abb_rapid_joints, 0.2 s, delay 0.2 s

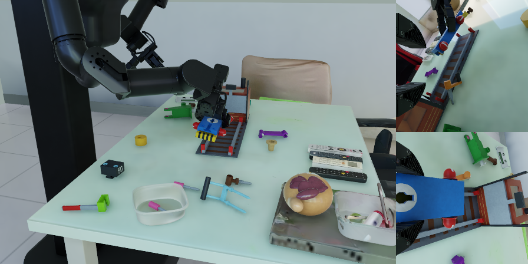R joints -25 -17 49 -86 0 31 58, 349 98 99, -14 74 -65, 98 3 -18, 68. L joints 36 88 -72 -124 -120 66 -23, 136 282 186, 76 -28 -59, -4 88 -48, 56. Camera 648 -1114 556, -26 89 -37, 96 28 0
T_ROB_R: MoveAbsJ [-25.0,-17.3,49.2,-86.2,0.4,30.8,57.5], vmax, fine, tool0;
T_ROB_R: g_MoveTo 68.4;
T_ROB_L: MoveAbsJ [35.6,87.5,-71.6,-124.2,-120.2,65.9,-22.9], vmax, fine, tool0;
T_ROB_L: g_MoveTo 56.0;

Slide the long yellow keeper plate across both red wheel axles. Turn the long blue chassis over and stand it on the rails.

T_ROB_R: MoveAbsJ [-28.7,-16.1,55.4,-78.2,3.6,20.7,50.8], vmax, fine, tool0;
T_ROB_R: g_MoveTo 27.9;
T_ROB_L: MoveAbsJ [36.0,82.1,-70.8,-121.3,-132.8,62.5,-49.5], vmax, fine, tool0;
T_ROB_L: g_MoveTo 56.2;
